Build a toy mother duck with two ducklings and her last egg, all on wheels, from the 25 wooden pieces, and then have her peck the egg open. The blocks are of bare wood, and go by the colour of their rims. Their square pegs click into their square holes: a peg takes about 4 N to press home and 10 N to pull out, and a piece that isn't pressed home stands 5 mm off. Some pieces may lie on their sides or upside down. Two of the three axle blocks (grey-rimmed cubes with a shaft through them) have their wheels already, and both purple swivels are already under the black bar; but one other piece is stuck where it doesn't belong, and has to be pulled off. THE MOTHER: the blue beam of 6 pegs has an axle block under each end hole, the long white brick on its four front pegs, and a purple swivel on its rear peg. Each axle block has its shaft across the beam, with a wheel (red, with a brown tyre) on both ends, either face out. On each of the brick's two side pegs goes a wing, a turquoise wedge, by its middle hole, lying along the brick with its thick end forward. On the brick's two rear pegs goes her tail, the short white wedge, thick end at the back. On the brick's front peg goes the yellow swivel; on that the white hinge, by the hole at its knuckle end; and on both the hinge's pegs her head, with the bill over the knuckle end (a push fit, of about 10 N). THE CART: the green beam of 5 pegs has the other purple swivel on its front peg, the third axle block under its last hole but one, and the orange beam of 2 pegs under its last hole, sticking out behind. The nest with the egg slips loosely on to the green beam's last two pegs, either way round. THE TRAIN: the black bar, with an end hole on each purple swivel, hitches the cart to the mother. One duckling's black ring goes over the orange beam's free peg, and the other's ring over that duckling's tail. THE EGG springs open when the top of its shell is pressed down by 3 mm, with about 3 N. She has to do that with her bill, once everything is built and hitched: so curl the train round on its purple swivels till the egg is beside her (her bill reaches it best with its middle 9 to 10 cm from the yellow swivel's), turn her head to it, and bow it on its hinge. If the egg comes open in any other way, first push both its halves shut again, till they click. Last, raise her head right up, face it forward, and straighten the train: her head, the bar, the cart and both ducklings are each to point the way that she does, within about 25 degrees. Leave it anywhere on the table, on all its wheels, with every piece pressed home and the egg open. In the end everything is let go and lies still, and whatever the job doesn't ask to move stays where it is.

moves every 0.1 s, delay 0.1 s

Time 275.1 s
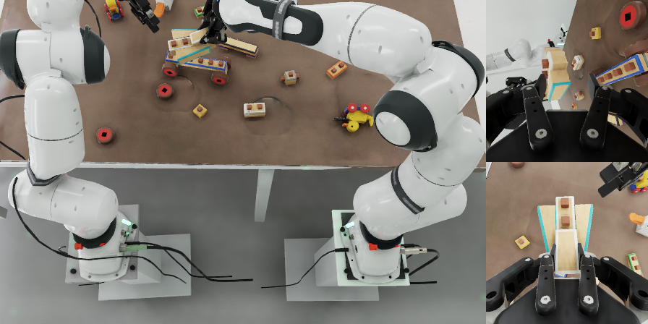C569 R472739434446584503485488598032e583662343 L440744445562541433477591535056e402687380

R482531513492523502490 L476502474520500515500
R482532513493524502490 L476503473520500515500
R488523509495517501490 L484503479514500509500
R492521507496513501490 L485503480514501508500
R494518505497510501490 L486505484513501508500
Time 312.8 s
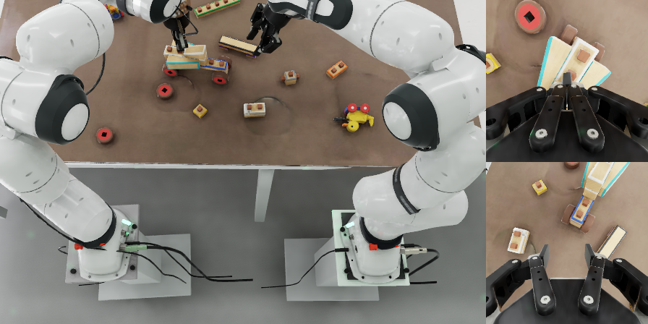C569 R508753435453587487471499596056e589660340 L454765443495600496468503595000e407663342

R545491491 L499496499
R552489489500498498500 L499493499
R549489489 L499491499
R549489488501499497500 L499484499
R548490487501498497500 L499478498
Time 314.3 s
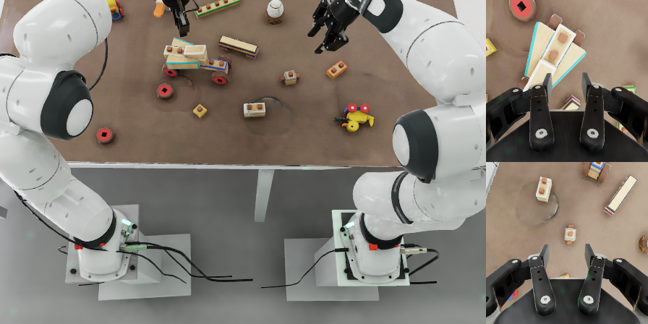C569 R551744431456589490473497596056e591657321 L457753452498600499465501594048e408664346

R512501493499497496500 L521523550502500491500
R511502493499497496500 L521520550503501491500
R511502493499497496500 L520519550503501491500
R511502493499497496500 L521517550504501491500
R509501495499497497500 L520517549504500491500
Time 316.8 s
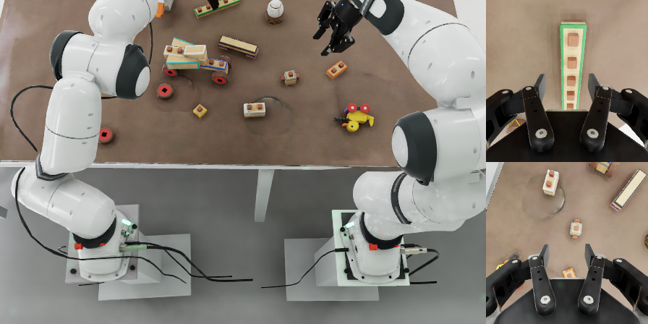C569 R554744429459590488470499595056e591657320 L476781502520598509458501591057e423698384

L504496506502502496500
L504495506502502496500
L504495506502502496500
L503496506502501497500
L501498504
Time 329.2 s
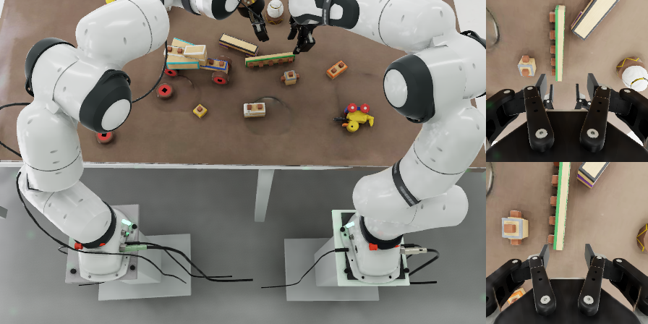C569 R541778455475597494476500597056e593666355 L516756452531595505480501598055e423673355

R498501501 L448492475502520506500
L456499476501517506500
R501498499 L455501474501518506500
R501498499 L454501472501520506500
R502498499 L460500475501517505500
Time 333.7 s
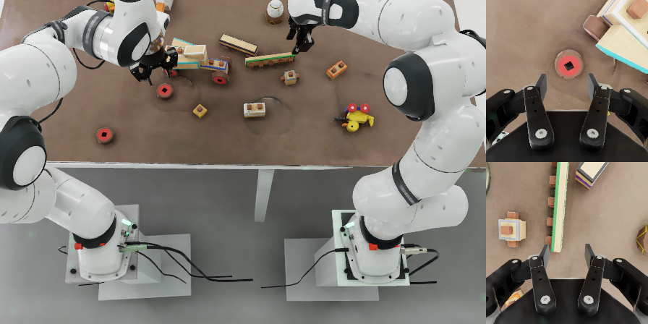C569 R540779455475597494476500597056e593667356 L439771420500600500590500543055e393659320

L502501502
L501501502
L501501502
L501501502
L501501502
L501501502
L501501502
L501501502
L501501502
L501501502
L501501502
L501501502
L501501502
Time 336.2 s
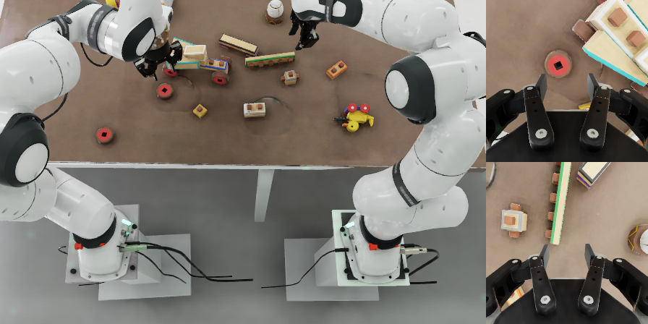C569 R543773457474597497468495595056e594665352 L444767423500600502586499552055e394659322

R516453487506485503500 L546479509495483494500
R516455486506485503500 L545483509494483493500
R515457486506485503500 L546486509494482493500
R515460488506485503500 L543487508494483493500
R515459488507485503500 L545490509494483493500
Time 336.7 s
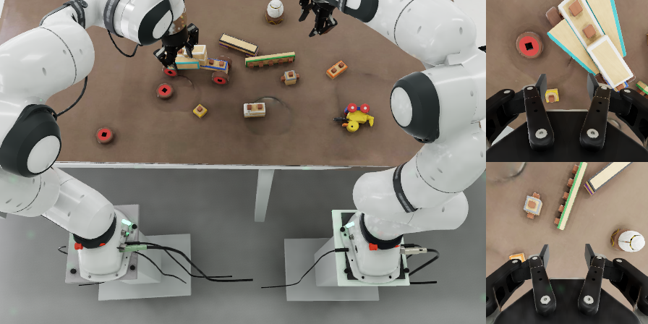C569 R549755455472596500450485586056e594660341 L459759428504600501572496569055e399659328

R516457489507485503500 L546492508494482493500
R515458489506486503500 L544493508494483494500
R515458490506486503500 L547495509494482493500
R514457492506486504500 L550496510494481493500
R510464494505488504500 L544497508494483493500
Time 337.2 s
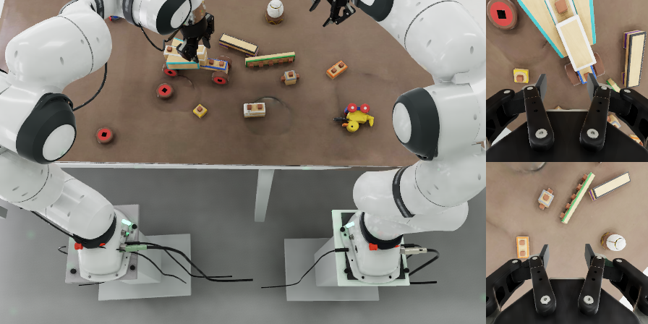C569 R555740452470595503436477573056e593658331 L473757433509600501554495584055e404661335

R507472496503491503500 L546499509495483493500
R504479497502493503500 L548501510495481492500
R501485498501495503500 L543500509495484492500
R499490499501497503500 L546504511496483492500
R499493500 L548506513496482492500
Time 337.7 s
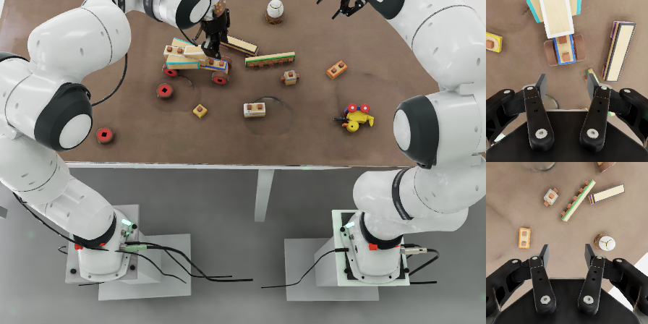C569 R558732450468595505429473565056e593657327 L487758437513599500534495594055e410663342

R498494499 L545506512496483492500
R498495499 L546511512496483492500
R498495499 L547515513496483492500
R499495499 L545516513496483492500
R499496499 L546520513496483491500
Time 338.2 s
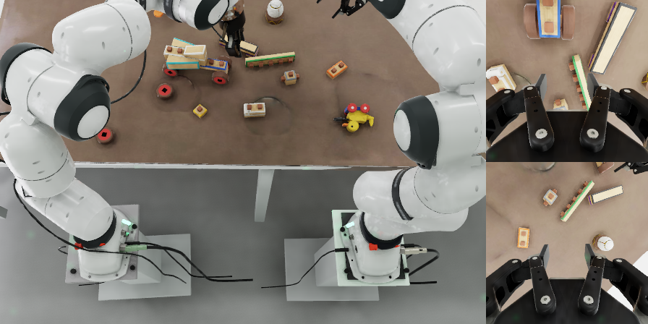C569 R558731450467594505429472564056e593657327 L501763442517599502513496599055e417668349

R500497500 L544522513496484491500
L541522512497485492500
L532516509497489493500
L528513507497491494500
L523510506497493494500
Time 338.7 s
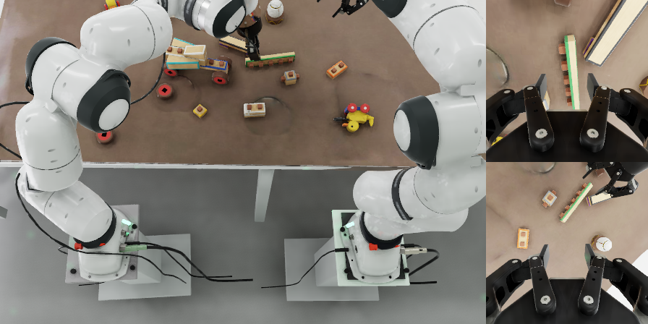C569 R558730450466594505429471564056e593657327 L513772445521598504495497600055e424673356

L520508505498493494500
L518507505498494494500
L516505504498495495500
L515503503498496495500
L513503503498497495500
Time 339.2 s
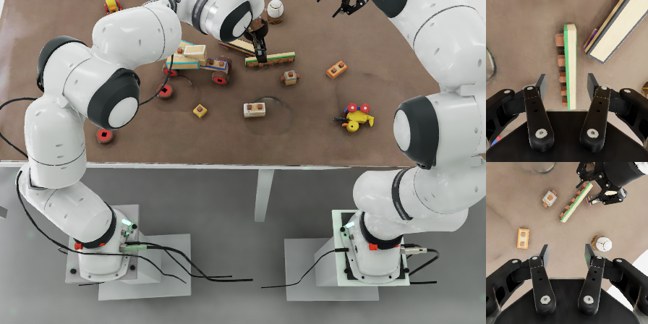C569 R558730450466594505429471564056e593657327 L518777447522598504489498599055e427677359

L512503503498497495500
L511504502498497495500
L510503502498498495500
L509500501499498495500
L508498501499498495500
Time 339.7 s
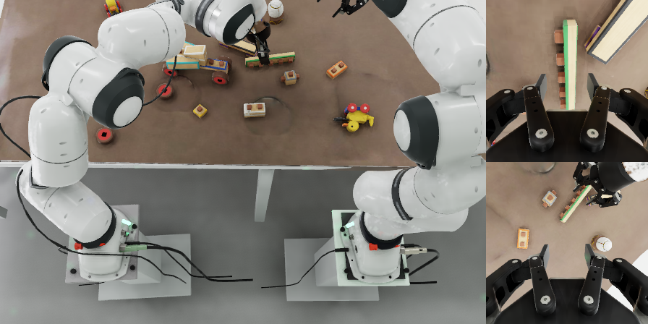C569 R558730450466594505429471564056e593657327 L520780448522597504487498599055e428678361

L507496500499498496500
L506495500498499496500
L506495500498499496500
L505495500498499496500
L504496500499499496500
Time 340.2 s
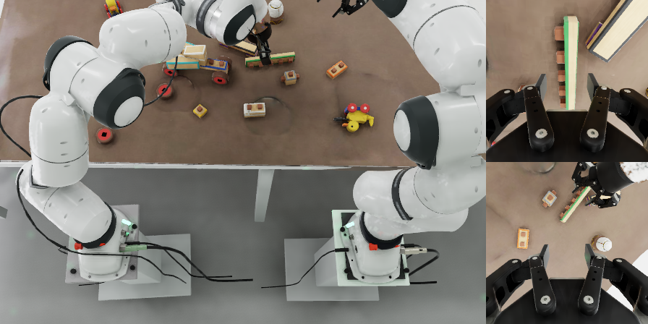C569 R558730450466594505429471564056e593657327 L521780448523597504486499599055e429679361

L502497501
hold
hold
L498500500
L498500500
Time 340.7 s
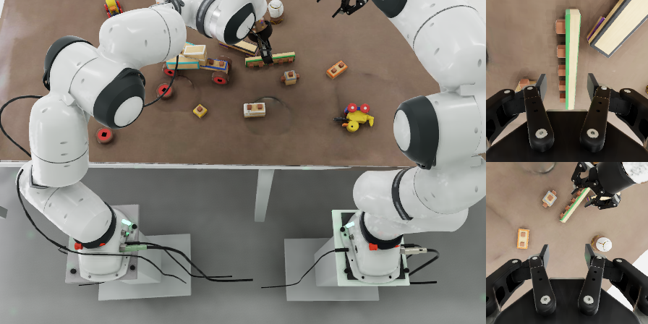C569 R558730450466594505429471564056e593657327 L522779448526596504485500599055e429679361

L498500499
L498500499
L499500499
L499500498
L499500498
L499500498
L499500498
hold
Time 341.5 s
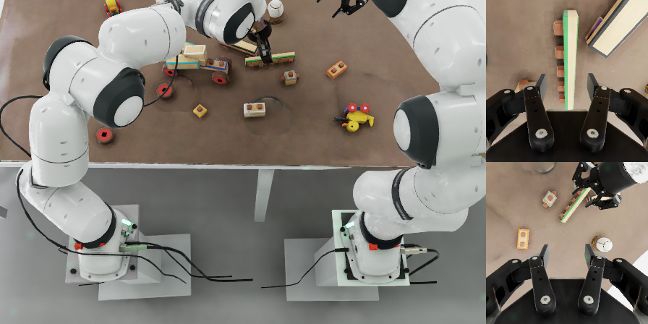C569 R558730450466594504429471564056e593657327 L522779448526596504486500599055e428679361

hold
L500498499
L500498499
L500498499
L500498499
L500501499
L501504499
L503510499
L504515500
L505516500
L506517502
L507518503
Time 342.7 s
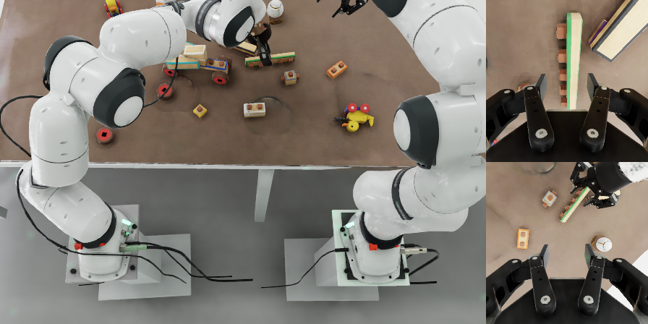C569 R558730450466594505429471564056e593657327 L522782447526596504486500599055e429679361

L508518504
L508518504
L508516504
L508515504
L508515505
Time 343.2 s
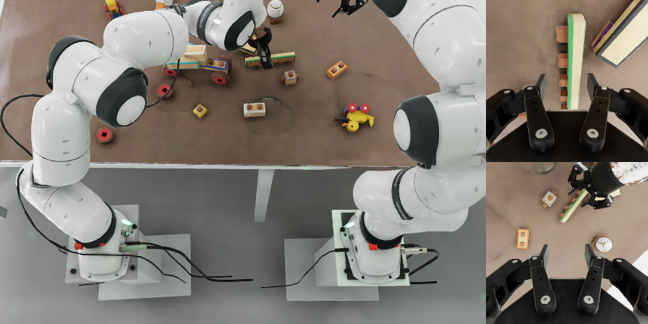C569 R558730450466594505429471564056e593657327 L522785447526596504485500599055e430680362

L508512505
L507511505
L507509504
L507507504
L507507504
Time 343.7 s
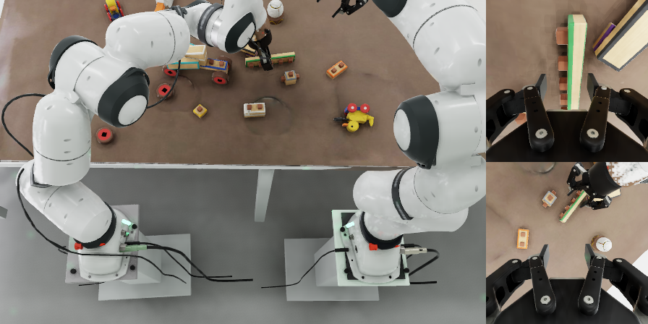C569 R558730450466594505429471564056e593657327 L522787447526596504485500599055e430681363

L507507504
L507506504
L506505504
L505502504500500501460
L503500503500500501460
L500499502500500501460
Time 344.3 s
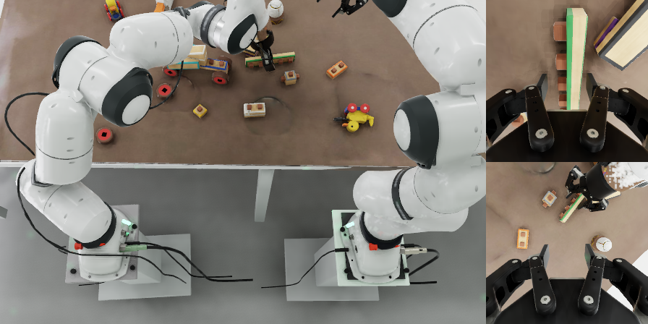C569 R558730450466594505429471564056e593657327 L524789448527596504486500599044e431682364

L497499500499500501464
L496499499499500501473
L495499499499500501473
L496499499499500501473
L496499499
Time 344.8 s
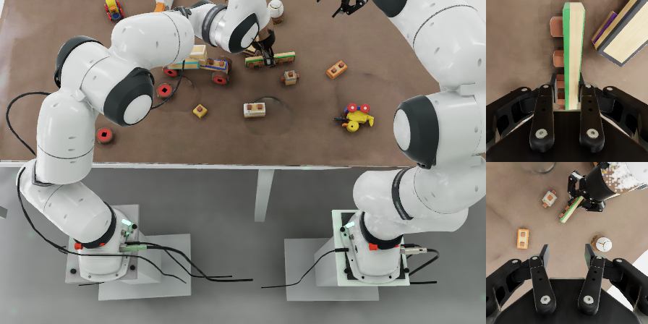C569 R558730450466594505429471564056e593657327 L525789448527596504486500599027e432683364

L497499499
L498499498
L499499498
L499499498
L499499498
L499499499
L499499499
L499499499
L499499499
L499499499
L499499499
L499499499
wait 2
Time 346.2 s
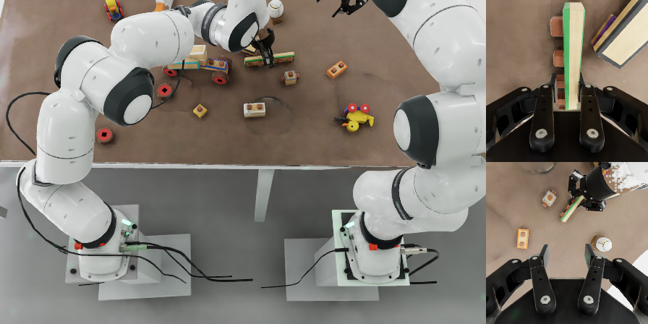C569 R558730450466594505429471564056e593657327 L524789448526597503486501599027e432683364

L499495499
L499491500
L499480500
L500470500
R495500499499500500494 L499462500499499499490
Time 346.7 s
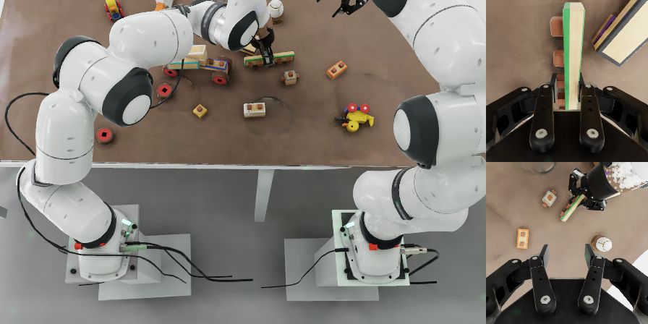C569 R558730450466594505429471564056e593657327 L524787448526597502486501599027e431682364

R489500499499500500494 L499459500496497497490
R475500497499500500494 L498462499491494494490
R463500496 L497468498487492491490
R468499497 L498480500490493492490
R464499497 L499486500489494492490
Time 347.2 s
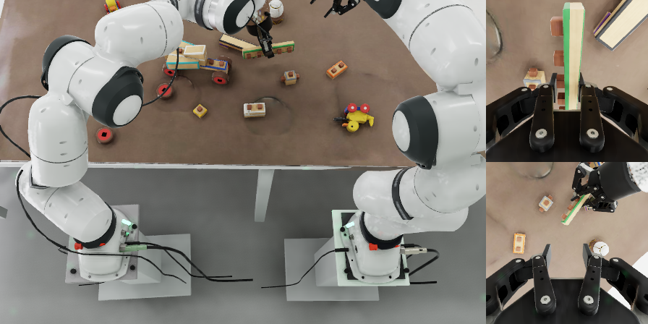C569 R552730450466594504429471564049e592658328 L522773446529595496482510598027e428678361

R462499497 L502489498488494491490
R459500498 L503488497487494490490
R454503497 L501486498486493489490
R453505497 L500484498484493488490
R461506498 L500486499486494490490
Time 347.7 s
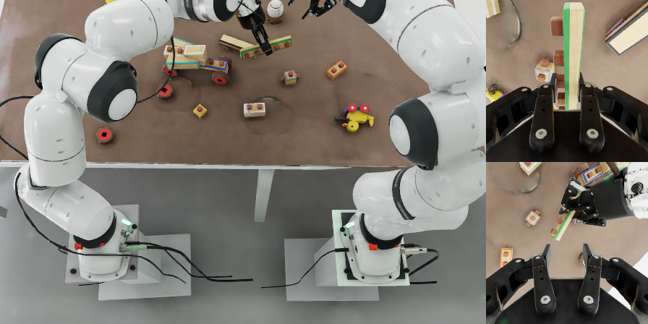C569 R536730448465594504429471564049e590658329 L521769445539591483476528593027e424678363

R467508499 L500484499485493489490
R472511500 L500482499483491487490
R480511501 L500480498481490486490
R487512502 L498480499480489486490
R494508502 L497479499479489486490
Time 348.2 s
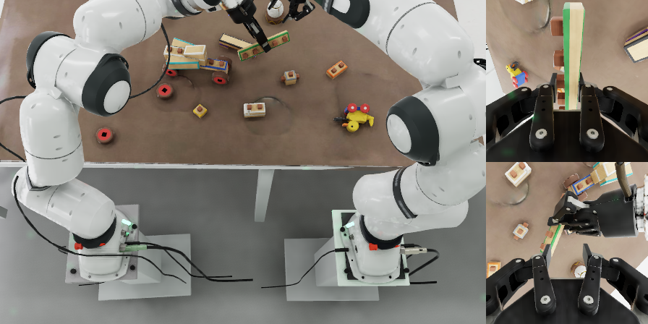C569 R524733448465594504429471564049e590658332 L519762442553579469472550582027e420678365

R498504501 L497479499479489486490
R499502501 L497480498478488486490
L497482498478488487490
L496484497477487487490
L496484497476487488490
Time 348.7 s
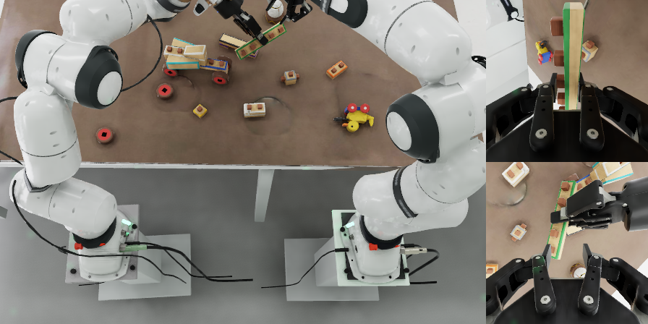C569 R523735448465593504429471564049e590659333 L517753441569559458475574563027e415678368

L496485497477488488490
L495487497479489490490
L496489498482490492490
L498494499487492495490
L498494499489493496490
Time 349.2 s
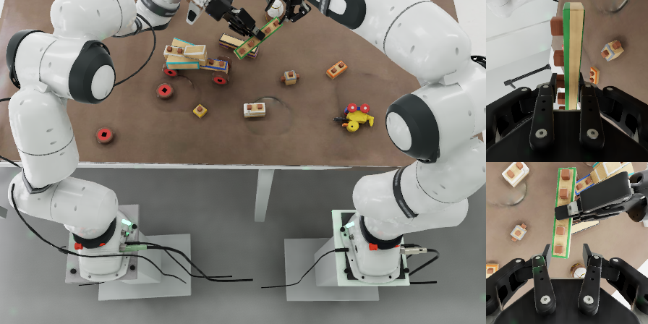C569 R523735448466594504429471564049e589659333 L515747439581538455481589541027e411678369

L498493499489493496490
L497492498487493496490
L496493499489493497490
L496494499490494497490
L496495499491494498490
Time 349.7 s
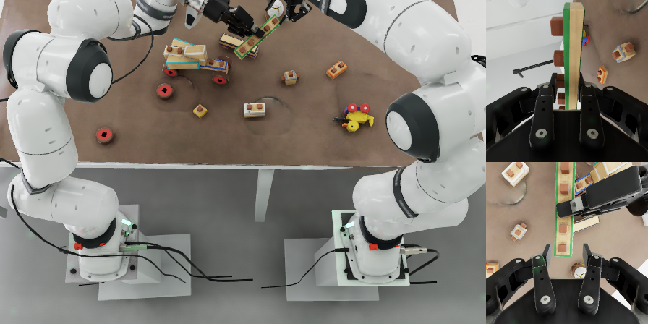C569 R523735448466594504429471564049e590659334 L515744439585528455485594531027e410678370

L497496499492495499490
L498498499494496500490
L498499500495496500490
L499499500496496500490
L499500501496496500490
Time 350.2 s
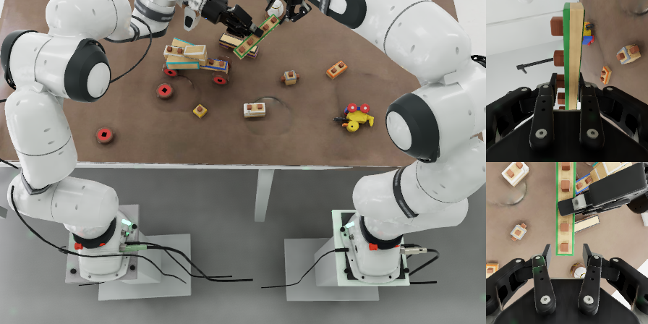C569 R523735448466594504429471564050e590659334 L514743438586524456487595527027e409677369

L499500501496497501490
L498501501497497501490
L499501502498498501490
L500501502
L502502502
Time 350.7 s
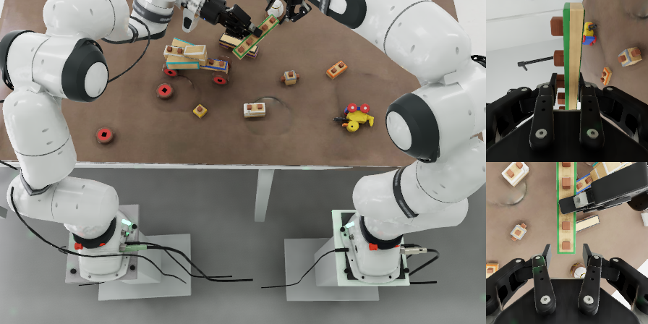C569 R523735448466594504429471564050e590659334 L514743438587523456486596523027e408677369

L502501502
L502501501
hold
hold
hold
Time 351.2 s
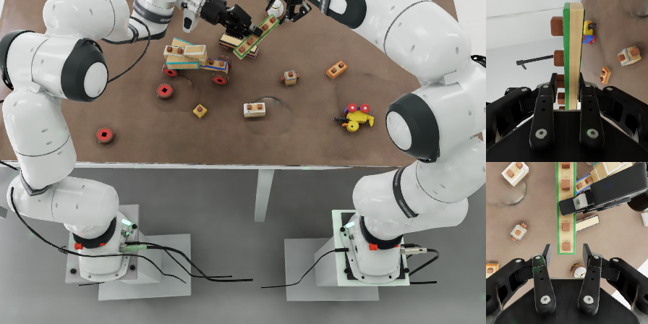C569 R523735448466594504429471564050e589659334 L514743438587523457485596522027e408677369

R499502499501500499500
R498504498
R495510498502501499500
R493514497503501499500
R493516497503502499500
R494517497
R495516497
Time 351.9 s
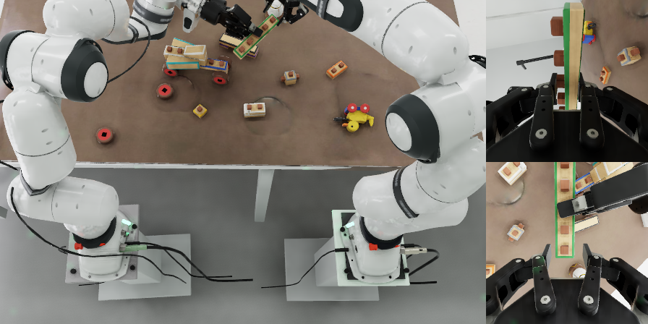C569 R521737448466594506429470563050e589659333 L514743438587523457485596522027e408677369

R496515498
R497515499
R497513499
R497512499
R497512499
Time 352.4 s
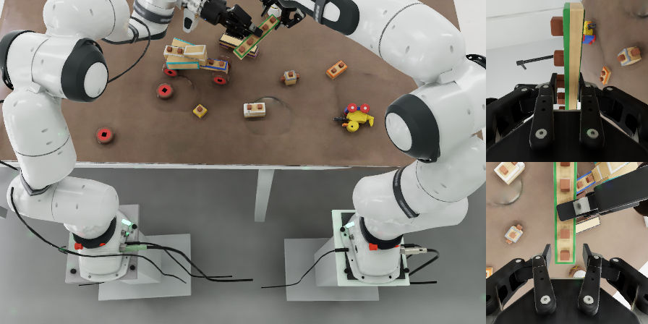C569 R520740448466594506429470563050e589659334 L514743438587523457485596522027e408677369

R497510499
R498508499
R499507499
R499506498
R499506498
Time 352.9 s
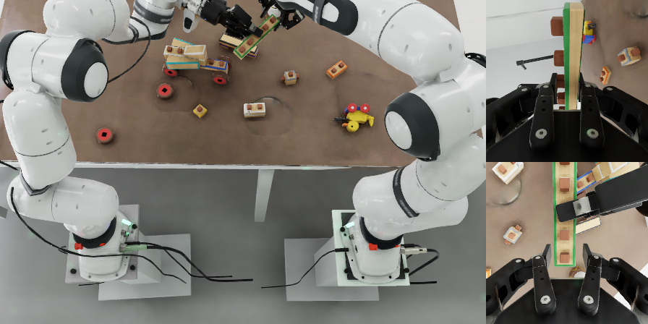C569 R520742448466594506429470563050e589659335 L514743438587523457485596522027e408677369

R499506498
R499505498
R500503499
R501501499500500500460
R502499500500500500460
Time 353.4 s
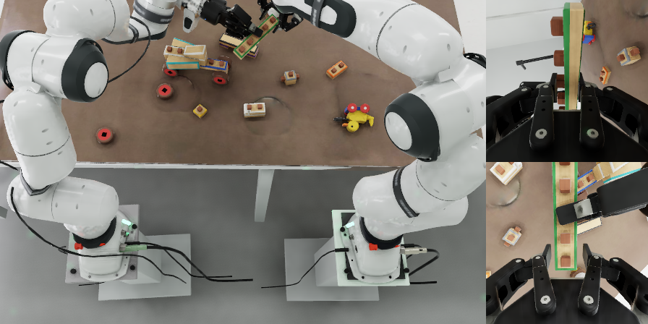C569 R519743448467594507429470564049e589659335 L514743438587523457485596523027e408677369

R502499500500500500460
R502499500500500500464
R501498500500500500468
R501498500500500500468
R501498500500500500468
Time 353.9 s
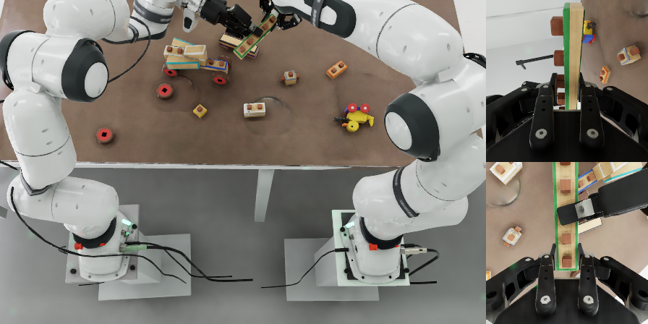C569 R519743448467594507429470564032e589659335 L514743438587524457485596523027e408677369

R501498500
R501498500
R501498500
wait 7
L500501499500500500524
L500501499500500500524
L500501499500500500524
L499501500500500500515
R498500498
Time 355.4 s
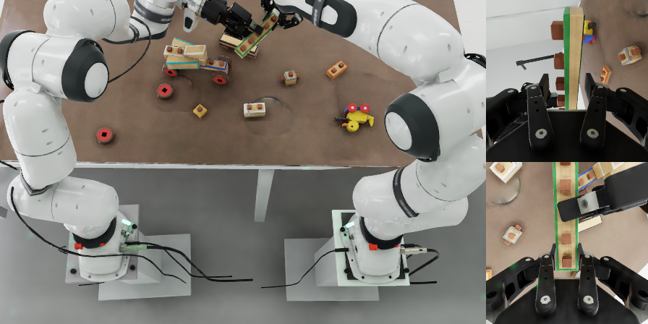C569 R520743448467594508430470565032e589659334 L514743438587524457485596523050e408677369

R497500497 L498501501
R497500497 L498501501
R497500498 L498501501
R498500499 L498501501
hold
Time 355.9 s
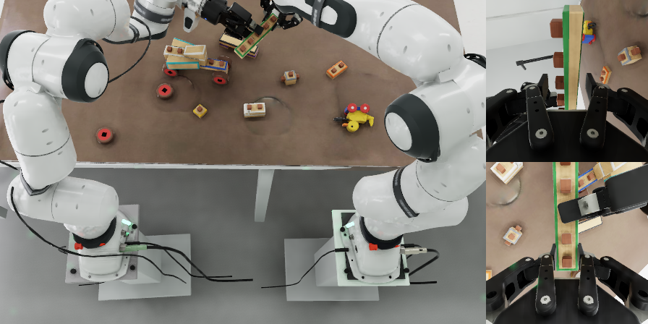C569 R520743448467594507429471564032e589659334 L514743438587524457485596523051e408677369

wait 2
L496499502
L492498503
L483495507
L477493510
L477493509
L478492508
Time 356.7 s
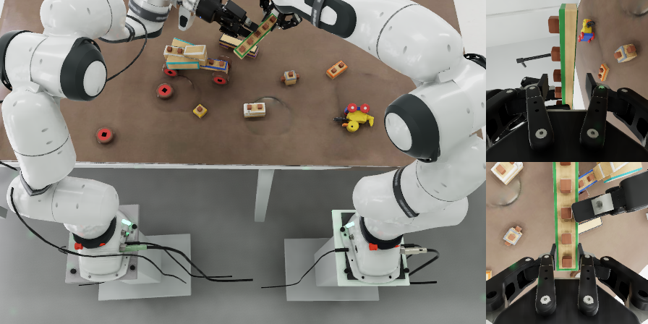C569 R519743448467594507429471564032e589659334 L510743441588523458485597522051e407677369

L482493506
L485494505502502501500
L487495503502503502500
L488496502502503502500
L489497501502503502500
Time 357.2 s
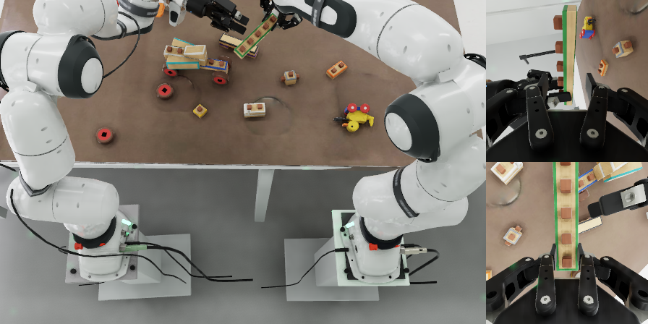C569 R520743448467594507429471564032e589659334 L504741444589521459487597521051e405677370

L489497501501503503500
L489498501501503503500
L489498501501503503500
L491499500501503503500
L493499499501503503500
